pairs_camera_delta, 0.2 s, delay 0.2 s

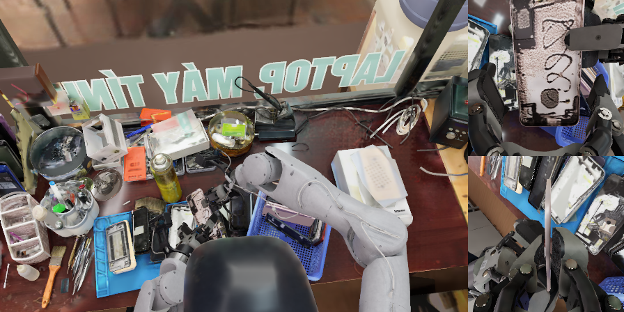R -82 136 1215, -66 43 61, 62 -13 77, 7. L -89 188 1215, 31 -55 77, 68 -44 -58, 93. Camera 1332, 0 -46 -89

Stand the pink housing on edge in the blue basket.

R: position x=+27 y=+5 z=-7 rotation rx=+2.0 ry=+3.3 rz=-5.6 grip=-7 | L: position x=-20 y=+14 z=-7 rotation rx=-2.5 ry=-3.6 rz=+4.8 grip=+3
